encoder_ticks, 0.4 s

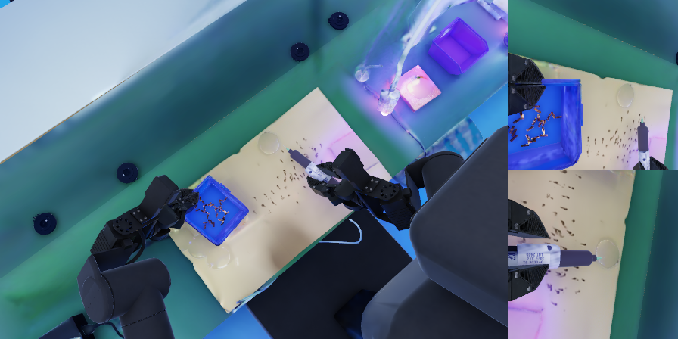R joints 31 -22 30 -139 -29 51 -40, 255 -76 59, 62 14 -77, 22 -98 0, 32. L joints -3 40 -13 -104 -10 22 -73, 390 196 85, 10 -63 -77, -99 -16 0, 3. Camera 185 175 959, 19 -14 -97, -61 -79 0
2404,1798,2389,469,1716,2626,1589,32,2014,2505,1897,863,1933,2293,1219,3

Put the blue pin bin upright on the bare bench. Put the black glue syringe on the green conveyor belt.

2403,1801,2385,456,1713,2635,1585,0,2010,2510,1901,854,1937,2298,1211,0
